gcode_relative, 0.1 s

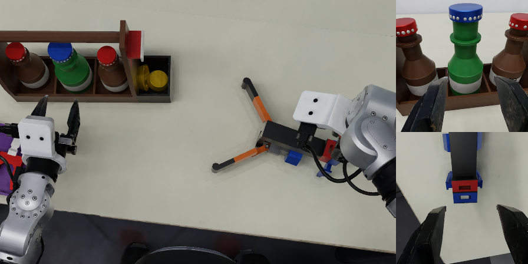R 302 -198 136, -1 0 -100, 96 -28 -1, 49. L 326 254 103, 98 -1 -21, -1 -100 0, 43. Camera 80 3 967, 25 3 -97, 11 -99 0

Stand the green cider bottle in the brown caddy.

T1 G91 G1 X0.0 Y0.0 Z0.0 A0.0 B0.0 C0.0 S49.5
T2 G91 G1 X0.0 Y0.0 Z0.0 A0.1 B0.0 C0.1 S44.5
